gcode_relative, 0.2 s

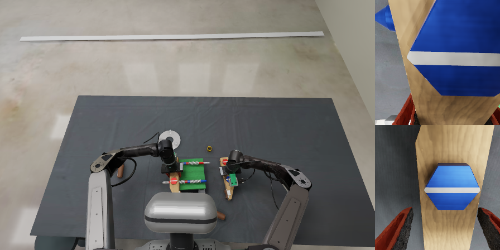R 409 -234 41, 0 -1 -100, -12 99 -1, 63. L 372 58 113, -25 -13 -96, 4 -99 12, 46. Camera 52 -24 1212, 50 1 -87, -1 -100 -2

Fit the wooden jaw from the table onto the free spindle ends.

T1 G91 G1 X0.1 Y0.4 Z-8.5 A0.0 B0.0 C0.0 S62.0
T2 G91 G1 X0.0 Y0.0 Z0.0 A0.0 B0.0 C0.0 S1.8
